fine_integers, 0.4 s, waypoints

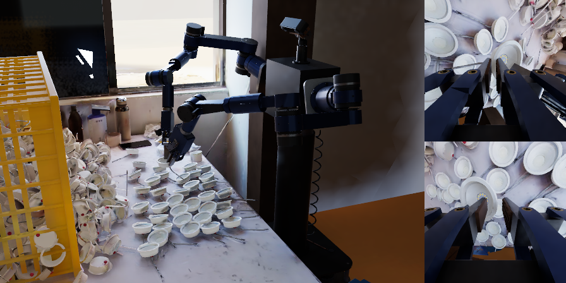R 529 -40 164, 14 37 -92, -39 -83 -40, 23. L 532 25 165, 20 -50 -84, 33 -77 54, 7. Camera 933 1618 845, -32 -88 -34, -94 34 0
52913,-3965,16420,-26732,5835,-811,2308,53185,2520,16478,25227,5141,1406,658

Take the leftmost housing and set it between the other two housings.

52965,-3997,16116,-26660,5888,-550,2226,53187,2542,16464,25242,5160,1415,149
